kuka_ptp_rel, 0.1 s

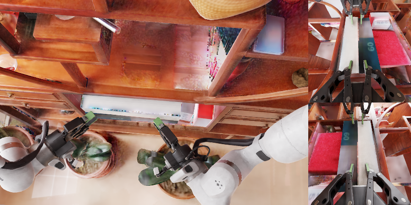R joints -26 90 21 -127 121 92 50, 373 -9 274, 75 66 0, -1 1 100, 44. L joints 44 77 -7 -126 -93 96 -64, 374 218 271, 68 -73 0, 0 0 -100, 44. Camera 164 -16 1291, 27 2 -96, 9 -100 0

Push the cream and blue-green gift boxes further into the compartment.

R: PTP_REL {A1 0.33, A2 0.09, A3 0.30, A4 0.36, A5 1.08, A6 -0.57, A7 0.02}
L: PTP_REL {A1 0.16, A2 -0.01, A3 -0.52, A4 0.05, A5 -0.95, A6 0.19, A7 0.34}
L: GRIP(44.8)
